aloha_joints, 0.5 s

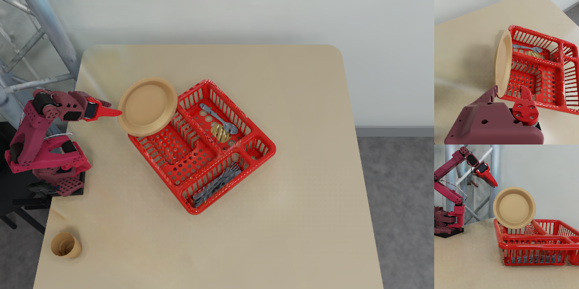R joints -36 -58 16 87 -71, 136 81 198, 58 36 -73, 70 -68 21, 33. Camera 352 -380 912, 2 44 -90, 100 -6 -1
[-0.625, -1.021, 0.279, 1.523, -1.233, 0.29]

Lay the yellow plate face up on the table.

[-0.686, -0.983, 0.285, 1.480, -1.320, 0.28]
